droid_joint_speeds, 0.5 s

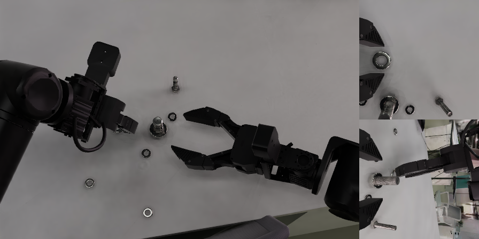R joints -38 -50 80 -95 -48 -14 7, 470 1 51, 48 83 -29, 87 -50 0, 67. L joints -64 29 -55 -72 95 85 37, 523 132 33, 17 -10 -98, -50 -86 0, 48. Camera 158 59 1033, 33 -6 -94, -17 -98 0

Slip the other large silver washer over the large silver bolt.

[-0.03, 0.17, -0.01, 0.16, 0.00, 0.03, 0.01, 0.42, 0.00, 0.00, 0.00, 0.00, 0.00, 0.00, 0.00, 0.55]
